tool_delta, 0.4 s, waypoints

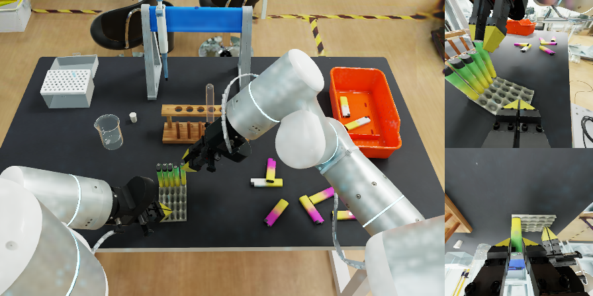R -76 775 579, -66 75 -3, 6 1 -100, 21. L -124 839 481, 63 71 32, 44 1 -90, 0. Camera 859, 1 78 63, 100 -1 0

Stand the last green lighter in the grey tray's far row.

R501500503500500500488 L500500500500500500500
